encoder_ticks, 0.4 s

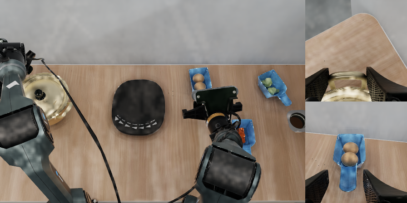R joints -23 88 -22 -49 -31 26, 335 -195 68, 81 12 -57, 16 -99 1, 47. L joints 20 109 -79 21 51 -50, 367 375 96, 19 36 -91, 89 -46 0, 53. Camera -120 -42 976, 44 1 -90, 1 -100 0
1792,3052,1795,1492,1691,2349,47,2279,3287,1155,2284,2628,1474,53

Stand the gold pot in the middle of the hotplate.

1792,3052,1795,1492,1691,2349,46,2278,3273,1147,2282,2638,1479,12
